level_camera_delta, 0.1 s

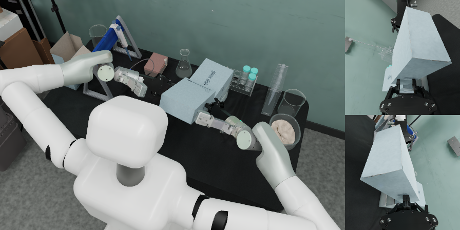R 136 979 686, -46 38 80, 35 -75 56, 0. L -8 986 773, 92 39 -3, -33 75 -57, 31. Camera 1255, 0 83 55, 100 0 0

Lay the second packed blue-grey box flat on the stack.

R497486512514497494500 L517486500512505490501
